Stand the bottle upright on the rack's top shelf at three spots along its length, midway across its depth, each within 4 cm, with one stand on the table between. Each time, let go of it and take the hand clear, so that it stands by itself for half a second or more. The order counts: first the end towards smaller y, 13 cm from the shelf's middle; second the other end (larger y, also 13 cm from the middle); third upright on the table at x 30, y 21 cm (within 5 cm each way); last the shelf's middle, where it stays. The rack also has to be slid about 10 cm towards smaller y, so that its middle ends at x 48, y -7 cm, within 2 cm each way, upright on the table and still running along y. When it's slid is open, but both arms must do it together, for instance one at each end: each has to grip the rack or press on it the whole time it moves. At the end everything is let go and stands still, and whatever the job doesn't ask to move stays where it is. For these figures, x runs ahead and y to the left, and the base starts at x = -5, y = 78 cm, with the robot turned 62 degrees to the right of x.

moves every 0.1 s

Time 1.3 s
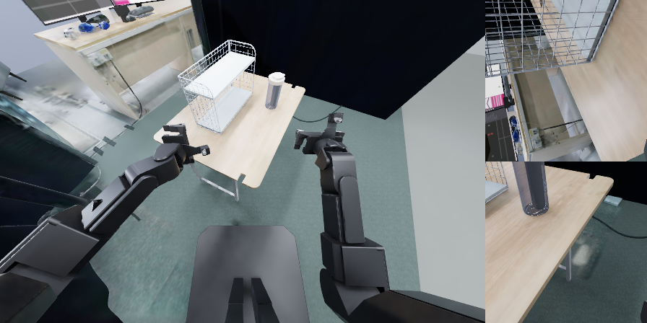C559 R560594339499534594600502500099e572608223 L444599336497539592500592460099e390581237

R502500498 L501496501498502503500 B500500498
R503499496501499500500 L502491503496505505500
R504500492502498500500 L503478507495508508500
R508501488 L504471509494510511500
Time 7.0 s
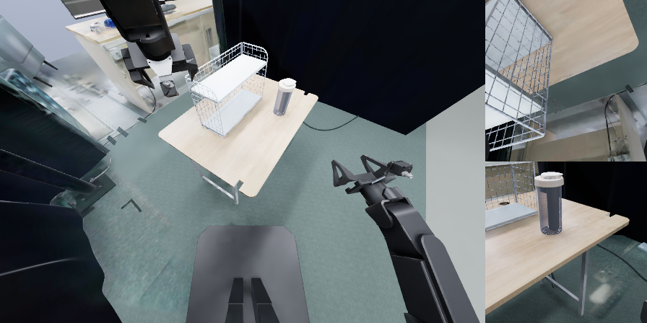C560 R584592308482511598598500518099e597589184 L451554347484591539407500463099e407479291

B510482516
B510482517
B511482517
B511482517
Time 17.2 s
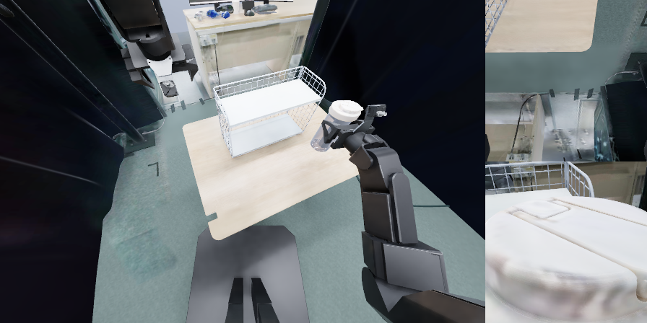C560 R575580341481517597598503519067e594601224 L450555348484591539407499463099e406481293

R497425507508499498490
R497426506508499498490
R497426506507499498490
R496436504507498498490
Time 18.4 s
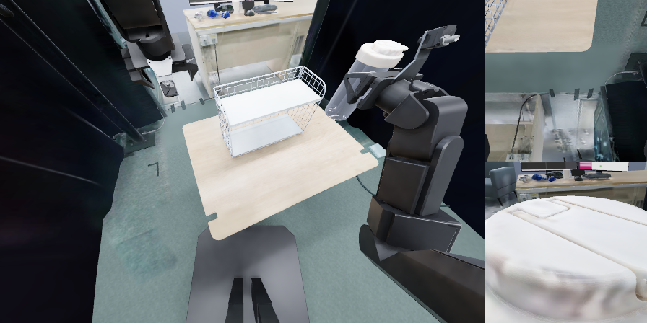C560 R573548345480511597598501520067e598597244 L450555348484591539407499463099e406481293

R501495498
R500497499
R501498500
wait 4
R496499510500499500490
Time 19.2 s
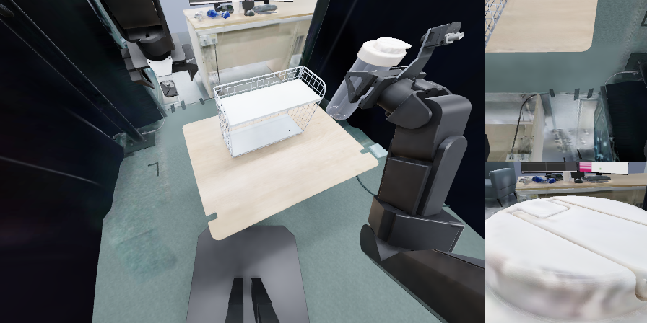C560 R573547345479510597598500521067e599597245 L450555348484591539407499463099e406481293

R491500520500498500490
R487503532499497501490
R487509538497496501490
R487510536497496502490
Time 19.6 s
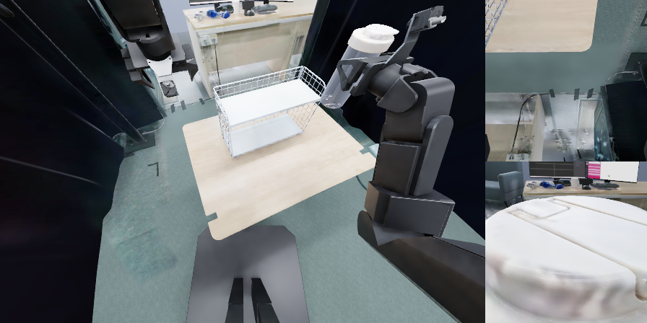C560 R569544355475508596597498525067e598594255 L450555348484591539407499463099e406481293

R486510536497497502490
R483511537497496502490
R482510538497495502490
R483509538497496502490
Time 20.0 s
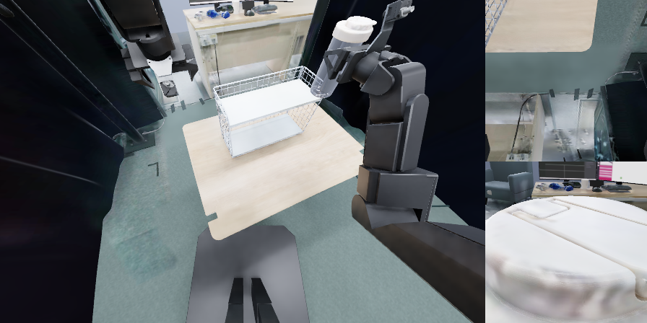C560 R564544368470508595595498531067e596590265 L450555348484591539407499463099e406481293

R483510538497496501490
R482510537497496501490
R483513537497496501490
R482515538497495501490
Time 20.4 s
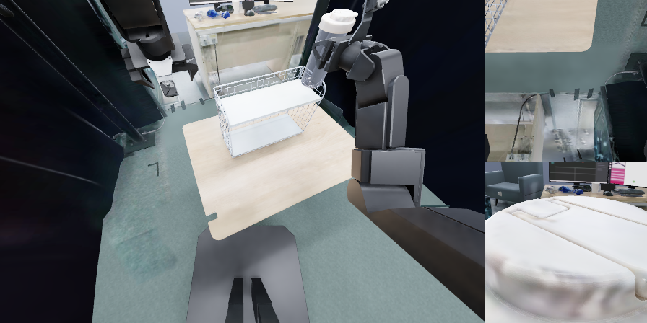C560 R558544382464507593593498537067e594585275 L450555348484591539407499463099e406481293

R485516530496496501490
R489524521496498502490
R490531516497499501490
R490534511496499501490
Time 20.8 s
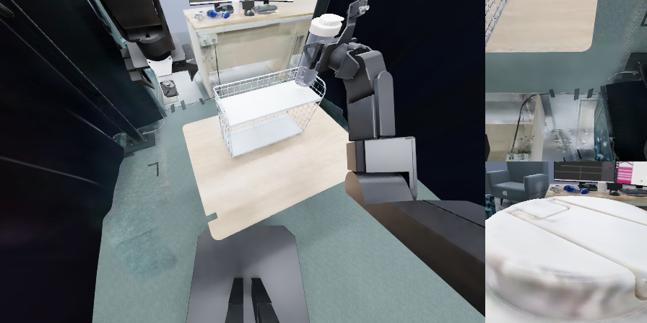C560 R556550389462508592592498539067e592583279 L450555348484591539407499463099e406481293

R492531505496499501490
R494526501497500501490
R494527500496500501490
R493524500496499501534
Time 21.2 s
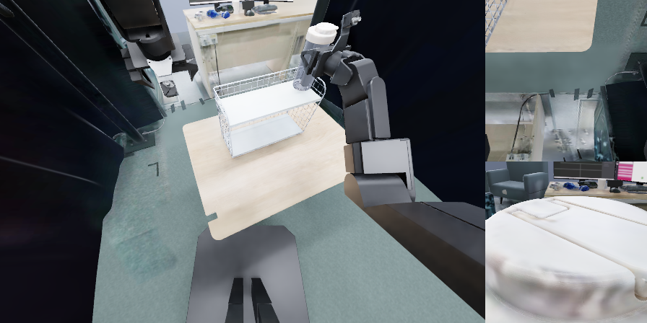C560 R556553390462508592592499538071e592584278 L450555348484591539407499463099e406481293

R493518501497499501534
R493515501497499501525
R493516501496500500506
R494516501496500500500
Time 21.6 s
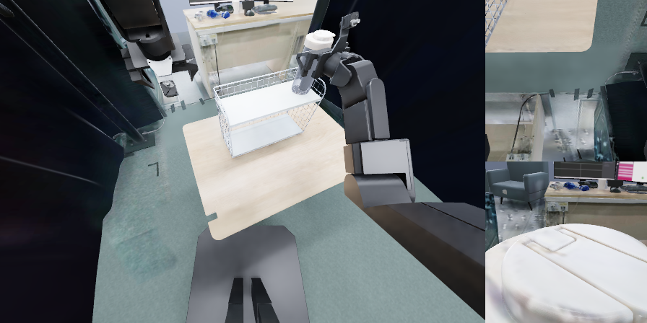C560 R556554390462508592592498539099e592584278 L450555348484591539407499463099e406481293

R492515500497499501500
R495514500497499501500
R502506490
R508494480
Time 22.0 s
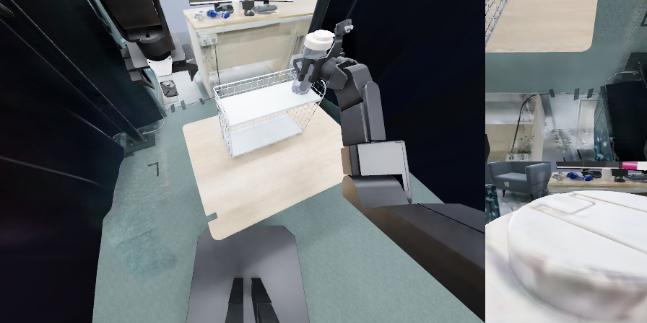C560 R554558388460513591592501540099e591585277 L450555348484591539407499463099e406481293

R514476466
R522463459504501500500
R527459455505502499500
R524460455505501499500
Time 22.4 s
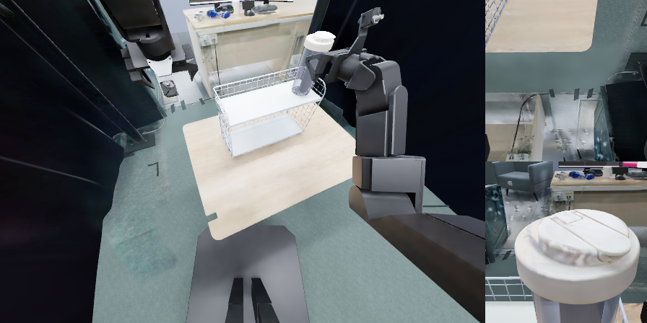C560 R559550374460513591592502540099e595588269 L450555348484591539407499463099e406481293

R519467462504500499500
R516473470504501499500
R511483483503501499500
R506491491
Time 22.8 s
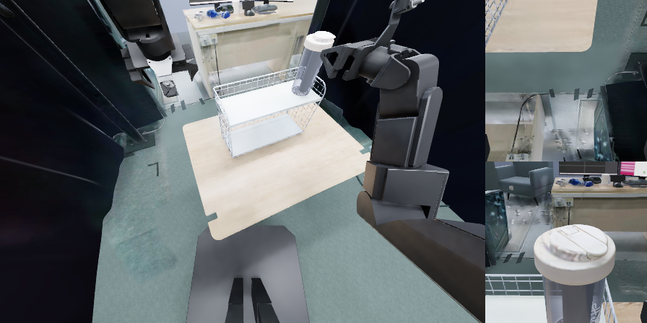C560 R563543365460511591592501540099e599589265 L450555348484591539407499463099e406481293

R505495496
R505495497
R505495497
R505495497
R504496497
R502498498
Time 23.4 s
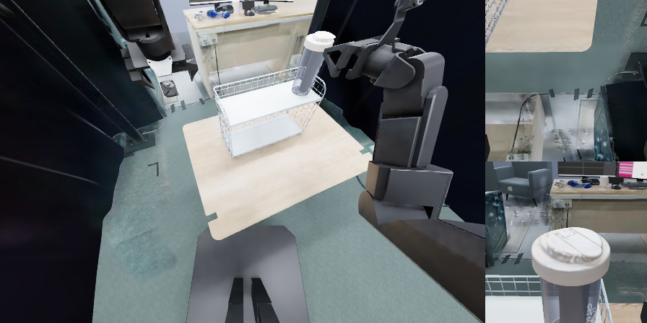C560 R564541365460510591592500540099e600588265 L450555348484591539407499463099e406481293

hold
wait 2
R500511505
R500522510
R500537516
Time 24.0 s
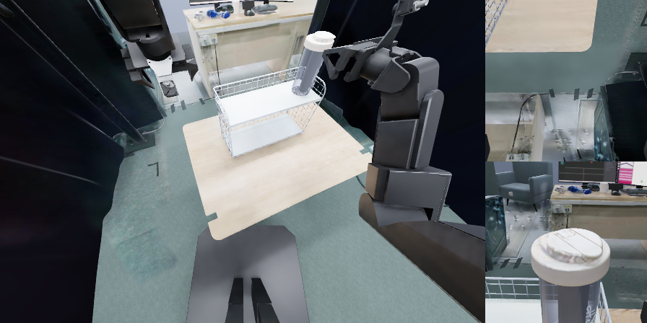C560 R565544366461507592592499540099e600589263 L450555348484591539407499463099e406481293

R499545521496501500500
R497535517496500500500
R490526519496499501500
R486518524
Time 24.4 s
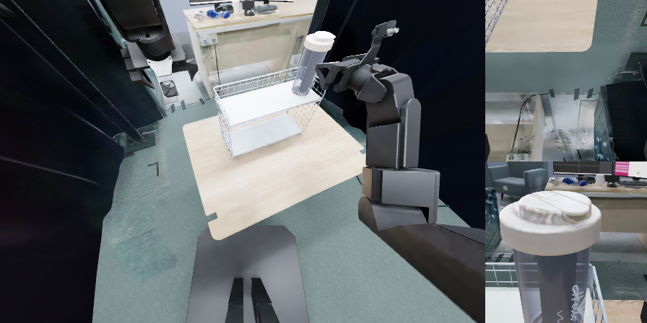C560 R566554372462510592592499538099e599590263 L450555348484591539407499463099e406481293

R482515530
R482507532
R482504532
R481507532
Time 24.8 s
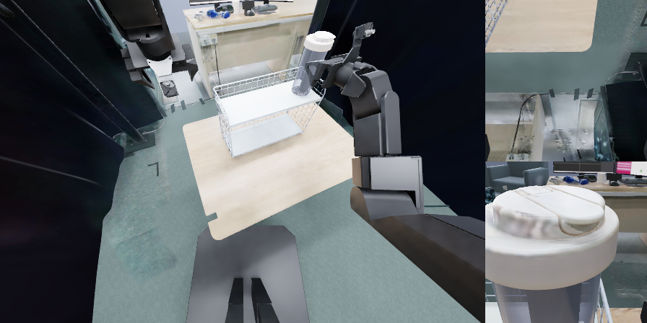C560 R562556381462510592592499538099e596588269 L450555348484591539407499463099e406481293

R482508529
R483507526
R487505516499499500460
R490503509499499500460
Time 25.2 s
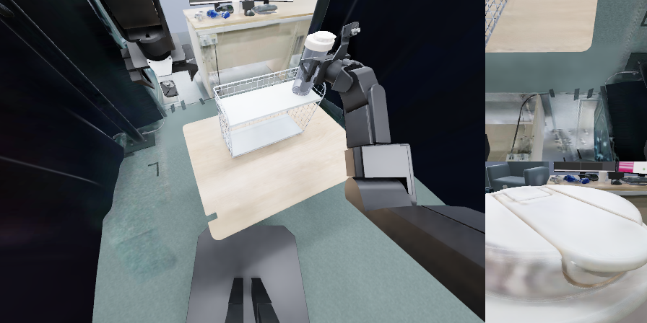C560 R558558389461510592592500539076e593585276 L450555348484591539407499463099e406481293

R492501504500500500467
R493501504500500500485
R492501504499499500486
R492501504499499500486
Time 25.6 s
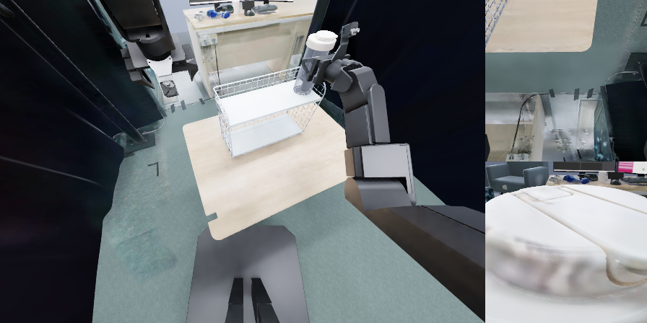C560 R558558389462510592592500539067e592585276 L450555348484591539407499463099e406481293

R494489501
R497478496
R500468493
R502458491504499501490
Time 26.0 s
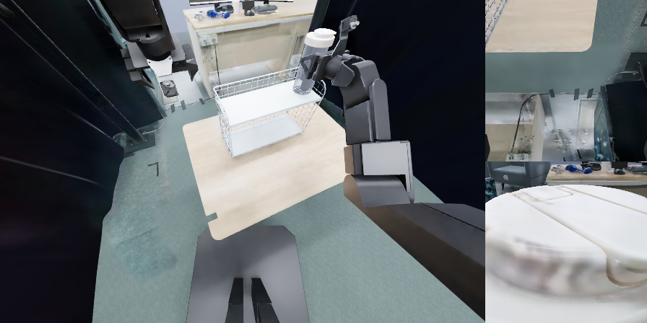C560 R556556388461516591592501540067e592585278 L450555348484591539407499463099e406481293

R502463494506500500490
R504473497506501500490
R504487498
R505490498
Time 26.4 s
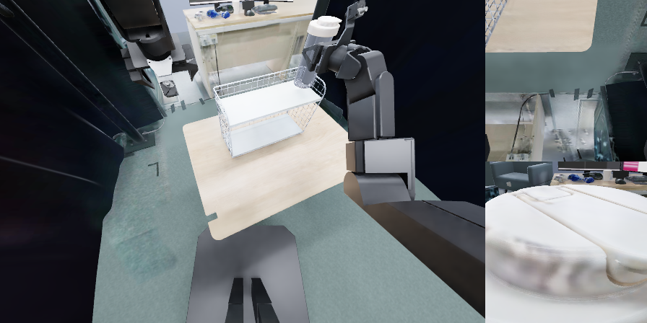C560 R556550388460513591592501540067e592584279 L450555348484591539407499463099e406481293

R505490498
R505490498
R504491498
R503493499
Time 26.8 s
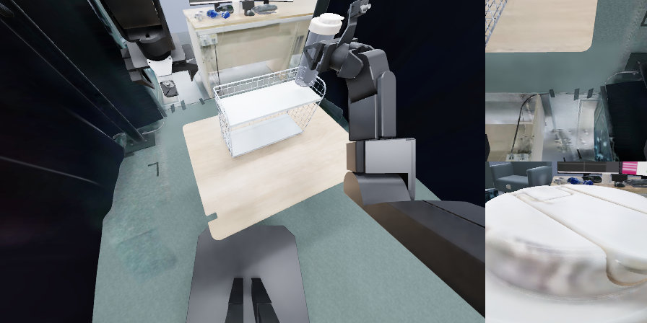C560 R556549387460511591592500540067e592584279 L450555348484591539407499463099e406481293

R502496500
R502497500
R502498500
R502499500
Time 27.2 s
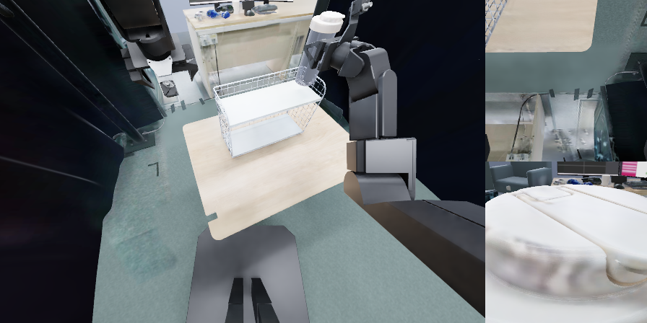C560 R556548387460511591592500540067e592583279 L450555348484591539407499463099e406481293

hold
hold
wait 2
R488500496500497500490
R477500491500495500490
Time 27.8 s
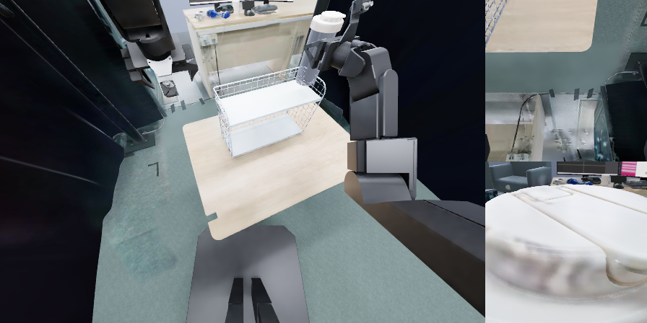C560 R556547387460511591592499540067e592583279 L450555348484591539407499463099e406481293

R464501487500493501490
R456503484499491501490
R448508483498489501490
R464510488499493501490
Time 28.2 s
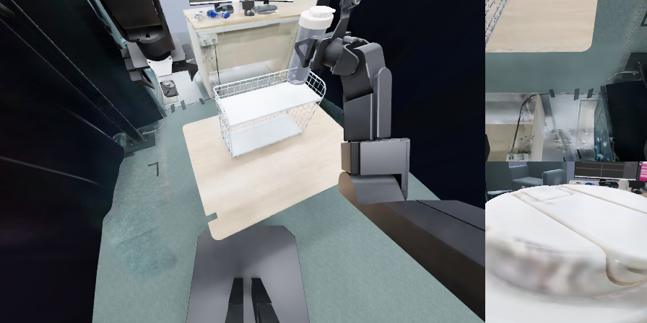C560 R545545382453510588588498547067e588585280 L450555348484591539407499463099e406481293

R467511488498494502490
R462511486498492501490
R451509482499490501490
R462509486498492501490
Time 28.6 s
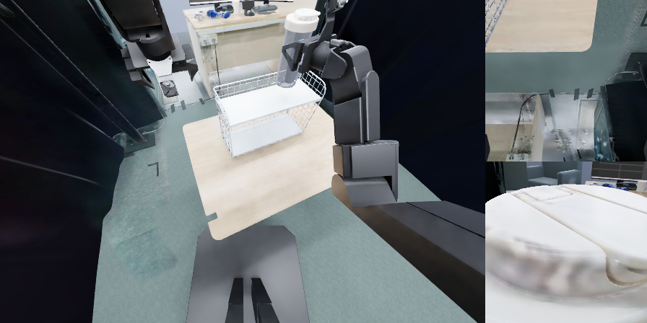C560 R534545378447510584584498554067e584586280 L450555348484591539407499463099e406481293

R464509486498492501490
R462509485498492501490
R452509482498490502490
R461509485498492502490
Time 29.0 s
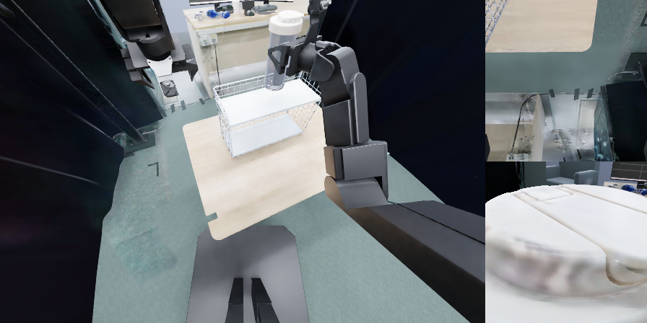C560 R523545374440510579580499560067e580587281 L450555348484591539407499463099e406481293

R464509485498493501490
R462509484498492501490
R453508480498490501490
R463508485498492501490
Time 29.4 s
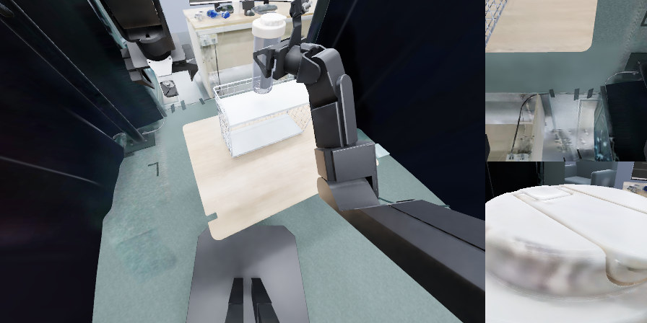C560 R512545370434511574575499566067e575588282 L450555348484591539407499463099e406481293

R465509485499492501490
R462511484498491501490
R455512481497489501490
R459520483497491501490
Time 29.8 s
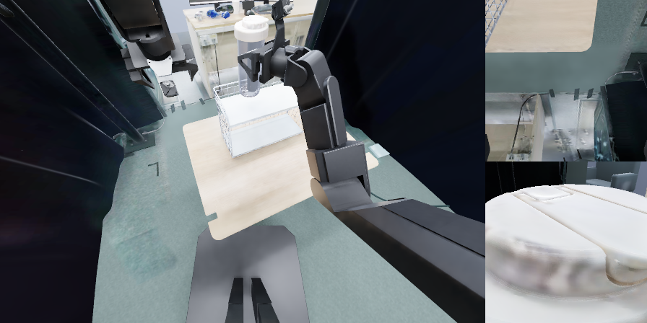C560 R500545365427509568568498573067e571589282 L450555348484591539407499463099e406481293

R468530487497495501490
R479537492496498500490
R485537495495498500490
R490529498496498500490
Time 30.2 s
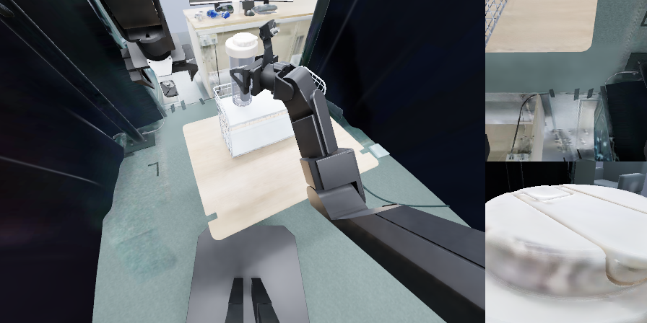C560 R495553363426509566566498575067e569592279 L450555348484591539407499463099e406481293

R492525498497498500490
R493520497497499500534
R493519497496499500534
R492515497497499500525
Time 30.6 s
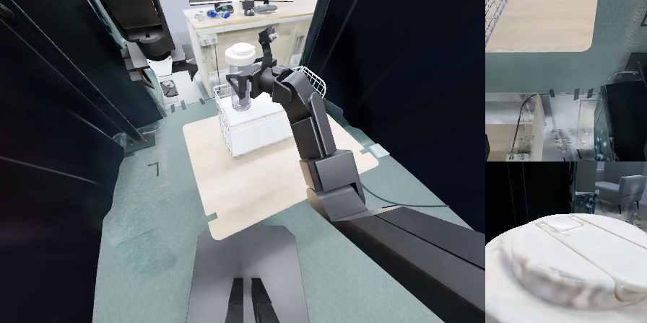C560 R495554363425508566566498575097e569592278 L450555348484591539407499463099e406481293

R493516497496499499506
R493516497496499499500
R493515497497499500500
R494513497497499500500
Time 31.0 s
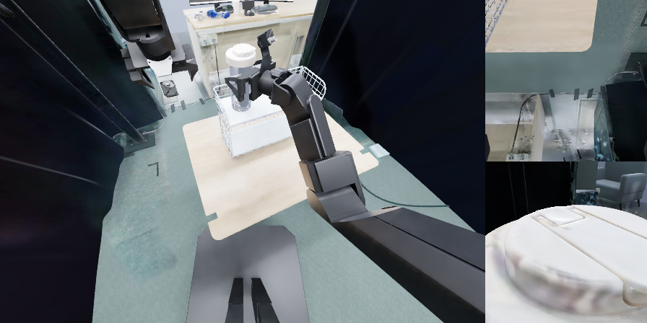C560 R494557363425509566566499575099e569593278 L450555348484591539407499463099e406481293

R503503492
R512490486
R524475477
R535466473503501501500
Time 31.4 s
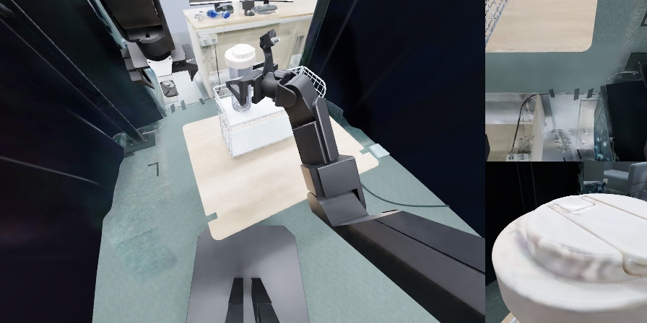C560 R497555356423513563564502577099e571594275 L450555348484591539407499463099e406481293

R542464473504502500500
R540464472504501501500
R531470476504501501500
R526477482503501500500
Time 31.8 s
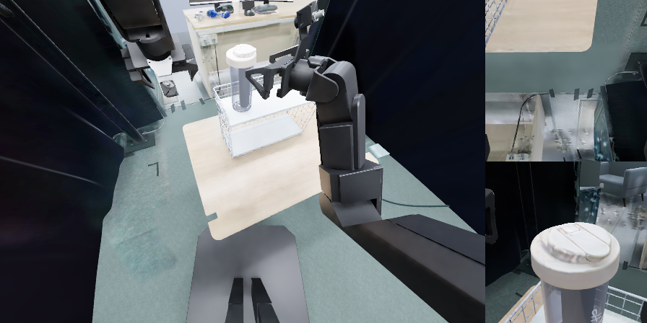C560 R509544347424512563564502577099e578594272 L450555348484591539407499463099e406481293

R514487489
R510493496503502500500
R505497498
R505497498
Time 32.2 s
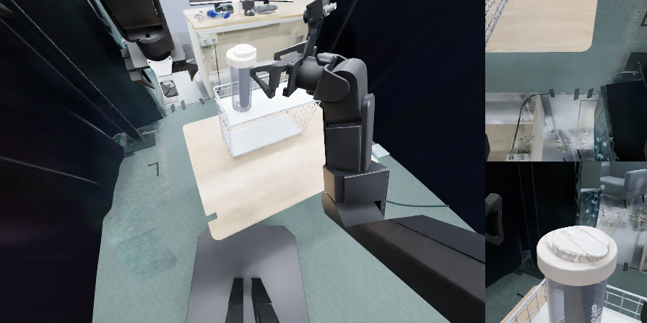C560 R511542346424511564564501577099e579594272 L450555348484591539407499463099e406481293

R505497498
R505497499
R504498499
R503500500
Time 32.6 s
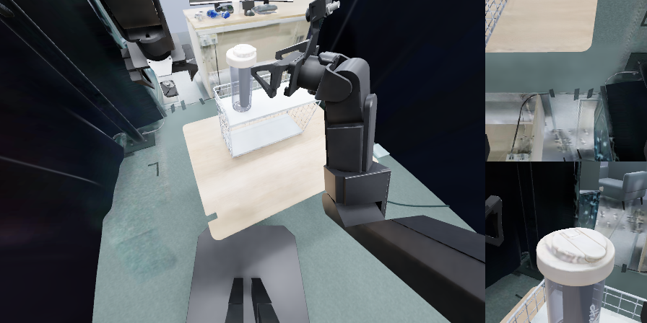C560 R512541345424510564565501576099e580594272 L450555348484591539407499463099e406481293

R502500500
hold
hold
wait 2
R498512505
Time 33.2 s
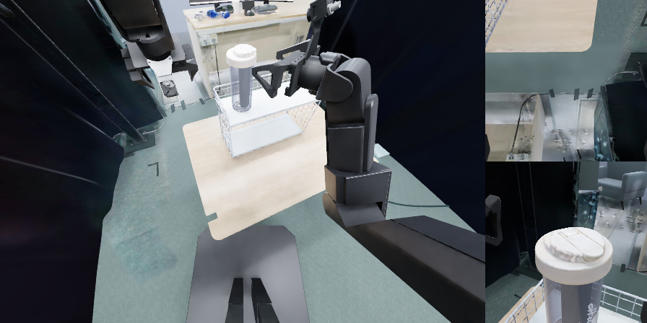C560 R512541345424509565565500576099e580594271 L450555348484591539407499463099e406481293

R496523509
R494537515496500499500
R492542519495500499500
R492532515496499499500
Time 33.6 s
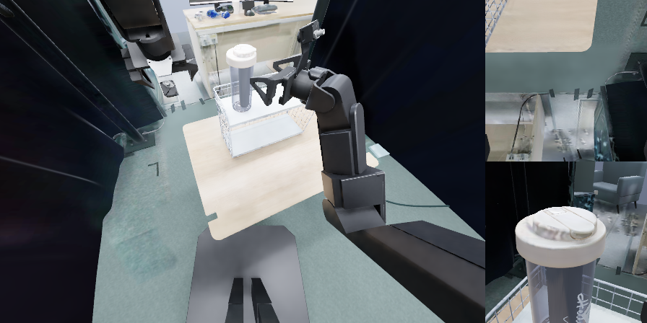C560 R512550350425508566566499575099e580596268 L450555348484591539407499463099e406481293

R486525515496499499500
R480517518
R473513520
R468505520
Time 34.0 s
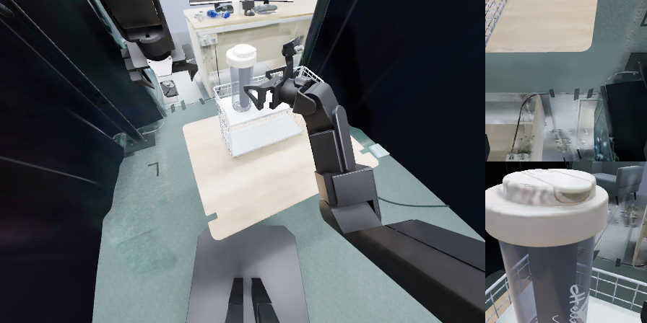C560 R507558356426511567567500574099e577596270 L450555348484591539407499463099e406481293

R468501520
R470503520
R472504519
R473503517
